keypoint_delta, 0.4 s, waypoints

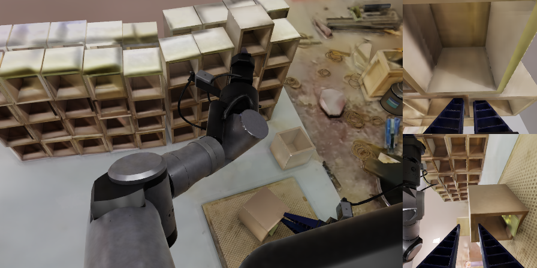R 237 707 261, -83 4 55, 3 100 -3, 32. L 126 496 625, 8 0 100, 0 -100 0, 14. Camera 806, 3 81 59, 100 -4 0

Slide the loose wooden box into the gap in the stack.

R524448495504509512501517496 L500500500500514500500486500
